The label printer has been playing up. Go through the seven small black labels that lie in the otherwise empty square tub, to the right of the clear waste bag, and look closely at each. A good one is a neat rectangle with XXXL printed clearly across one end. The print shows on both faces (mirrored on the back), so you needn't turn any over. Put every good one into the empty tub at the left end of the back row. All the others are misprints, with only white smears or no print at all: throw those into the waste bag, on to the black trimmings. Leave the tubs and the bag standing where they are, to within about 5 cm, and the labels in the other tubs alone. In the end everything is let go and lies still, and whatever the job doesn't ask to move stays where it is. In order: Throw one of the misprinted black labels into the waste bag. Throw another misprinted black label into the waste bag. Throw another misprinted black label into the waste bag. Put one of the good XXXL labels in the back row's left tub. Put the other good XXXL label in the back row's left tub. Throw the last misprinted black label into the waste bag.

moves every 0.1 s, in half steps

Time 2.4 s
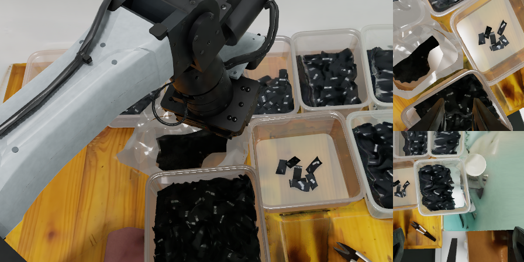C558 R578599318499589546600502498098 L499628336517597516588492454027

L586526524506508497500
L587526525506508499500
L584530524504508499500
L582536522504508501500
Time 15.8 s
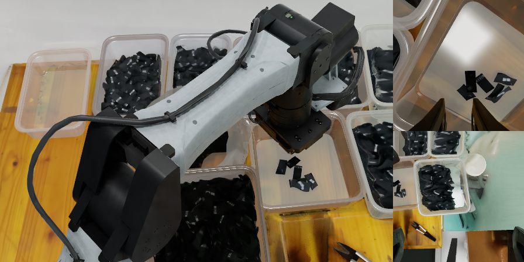C558 R578599318499589546600502498098 L521658346506600506560502420025

L507522479493498507500
L503516477493496507500
L501510480495496507500
L501508480495496507500
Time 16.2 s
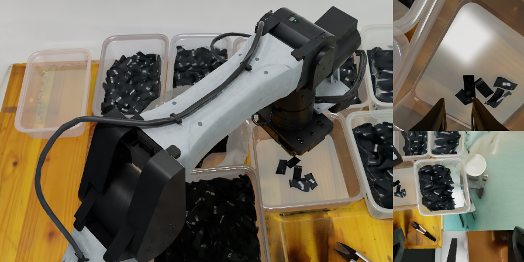C558 R578599318499589546600502498098 L522659346505600506561501420025

L501508480495498507500
L501508480495498507500
L501508480495498507500
L500506484495498505500
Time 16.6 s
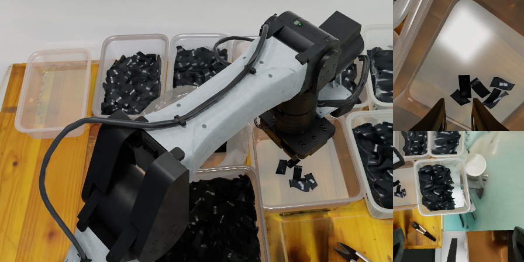C558 R578599318499589546600502498098 L522660344504600504561501421025

L499502490
L495498497
L496496501
hold
